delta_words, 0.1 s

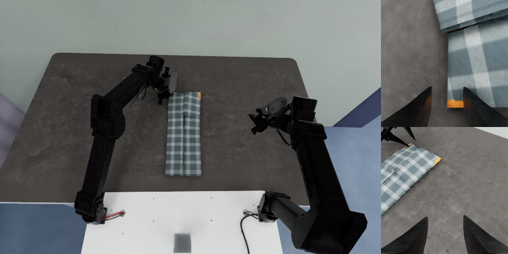R 245 642 418, -46 59 66, 82 1 57, 36. L -78 796 646, 43 84 33, -20 44 -87, 31. Camera 832, 1 87 49, 100 -1 0

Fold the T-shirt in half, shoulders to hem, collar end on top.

R right 0 tipaway 0 open 1 L right 1 down 9 away 2 ccw 1 close 31
